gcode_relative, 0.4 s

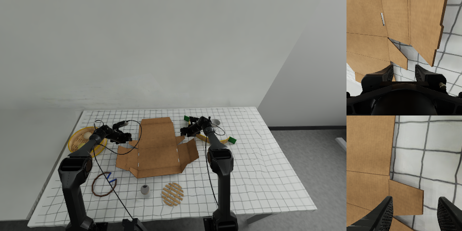R 521 -183 59, 26 43 -87, 14 -90 -40, 45. L 488 202 56, 32 -38 -87, -1 92 -40, 43. Camera -94 -61 910, 68 -4 -73, -4 -100 2

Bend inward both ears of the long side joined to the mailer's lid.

T1 G91 G1 X2.7 Y8.3 Z-25.9 A0.1 B0.4 C-0.2 S44.5
T2 G91 G1 X4.2 Y-11.3 Z-24.7 A-0.1 B0.3 C0.4 S43.7
